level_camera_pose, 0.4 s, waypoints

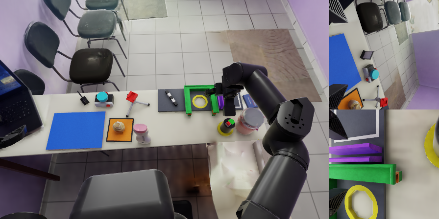R 267 884 525, -1 94 34, -100 0 -2, 86. L -520 640 276, 29 58 76, 93 0 -36, 103. Camera 919, 0 89 45, 100 0 0
R567721381499594534400500498086 L370660319529558576593500464103

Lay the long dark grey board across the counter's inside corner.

R567724381499594534400500497046
